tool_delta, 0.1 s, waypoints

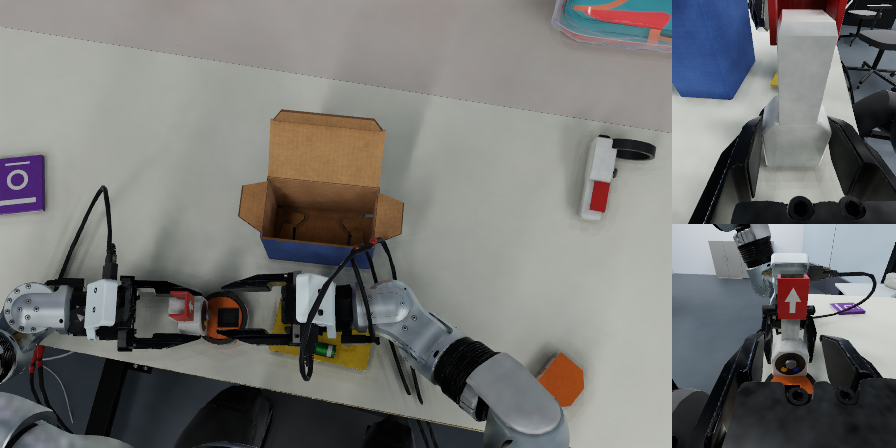R -111 803 109, -100 5 0, 0 0 100, 41. L -165 857 110, 98 19 0, 1 -1 -100, 42. Camera 899, 0 97 25, 100 0 0

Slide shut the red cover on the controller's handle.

R503500502500504500501 L500500500501500500486
